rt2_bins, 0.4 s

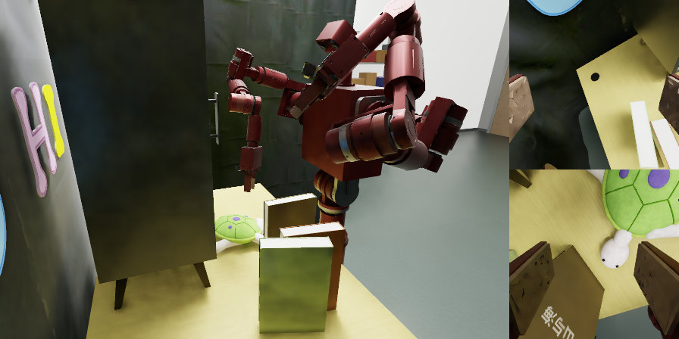R 361 3 256, 15 16 -98, -54 -82 -22, 49. L 386 385 587, 76 -1 -65, -33 -87 -37, 74. Camera 680 926 677, -32 -88 -34, -94 34 0

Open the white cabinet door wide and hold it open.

0 149 143 214 108 58 188 90 128 128 128 128 128 128 0
